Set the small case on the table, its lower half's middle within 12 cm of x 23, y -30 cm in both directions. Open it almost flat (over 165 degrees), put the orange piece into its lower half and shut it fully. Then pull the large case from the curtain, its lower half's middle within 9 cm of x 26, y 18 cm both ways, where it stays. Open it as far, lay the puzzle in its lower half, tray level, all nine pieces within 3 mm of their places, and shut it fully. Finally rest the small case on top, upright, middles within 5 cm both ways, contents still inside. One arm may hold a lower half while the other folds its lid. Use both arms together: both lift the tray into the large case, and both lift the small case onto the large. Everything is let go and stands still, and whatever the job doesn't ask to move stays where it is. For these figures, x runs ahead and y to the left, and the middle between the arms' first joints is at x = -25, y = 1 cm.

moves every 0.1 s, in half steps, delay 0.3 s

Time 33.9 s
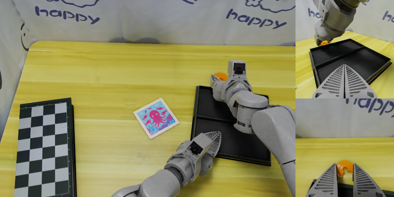C561 R560713398501570572600499499049e572656253 L551712342562547563571500430000e424661247

R500480498 L498508498
R500458500 L498508498
R498436506 L498508498
R496442506 L498508498
R494456506 L498508498
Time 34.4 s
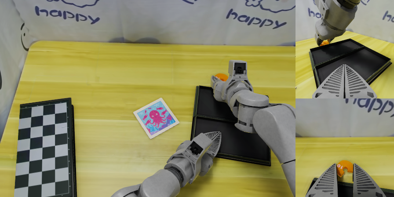C561 R560712397502571570600499498049e573656253 L551712342562547563571500430000e424661247

R496476504 L498508498
R496486504 L498508498
R498492504 L498508498
R498492504 L498508498
R498494504 L498508498
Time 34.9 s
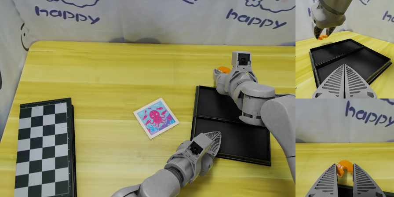C561 R560703398502571571600499499049e573655255 L551712342562547563571500430000e424661247

R498494504 L498508498
R498494504 L498508498
R498496502 L498508498
L498508498
L498508498
L498508498
R504500492 L498508498
R507500484 L498508498
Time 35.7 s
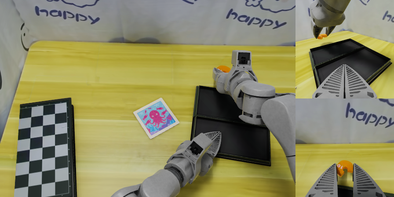C561 R560702398501571571600499499049e573655255 L551712342562547563571500430000e424661247

R514504461 L498508498
R520506445 L498508498
R523510433 L498508498
R523512427 L498508498
R521512425 L498508498
R519512425 L498508498
